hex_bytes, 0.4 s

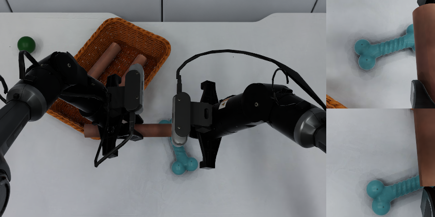R 42 785 352, -52 84 17, 4 -17 98, 0. L -52 780 357, 54 84 -1, 0 -1 -100, 26. Camera 931, 0 89 46, 100 0 0

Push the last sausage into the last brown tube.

80380080B800800800FFF800800800800800800C79
